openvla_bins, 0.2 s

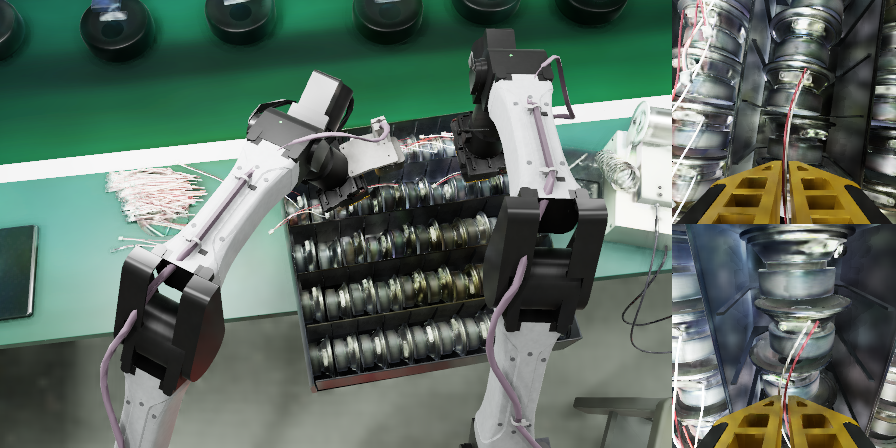R 209 -85 930, 0 38 92, 15 91 -38, 2. L 33 -56 916, 46 21 86, 30 88 -38, 3. Camera 919, -2 -38 -92

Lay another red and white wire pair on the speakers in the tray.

128 128 128 128 128 128 0 128 129 128 128 128 128 0
